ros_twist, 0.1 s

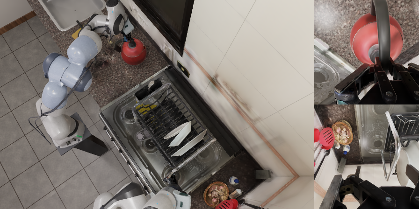R 351 -360 420, 49 -2 -87, 0 100 -2, 88. L 633 540 210, 12 -10 -99, 67 74 0, 20. Camera 277 -265 1548, 17 24 -96, 81 -59 0

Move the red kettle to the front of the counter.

right_twist: {linear: {x: 0.000, y: 0.000, z: 0.000}, angular: {x: 0.00, y: 0.00, z: 0.00}}
right_gripper: {position: 0.088}
left_twist: {linear: {x: -0.196, y: 0.035, z: -0.005}, angular: {x: 0.00, y: 0.00, z: 0.00}}
left_gripper: {position: 0.000}
